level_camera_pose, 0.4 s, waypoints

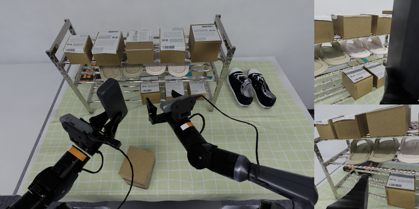R 0 435 337, -47 8 88, 88 16 45, 89. L -138 416 263, 52 0 85, 85 -1 -52, 24. Camera 749, -3 82 58, 100 3 0
R500609334453508588588516545089 L465604316552500585585499448024

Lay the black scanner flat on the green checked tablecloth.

R491605320429503571570512570090 L466605316552501585585500448000
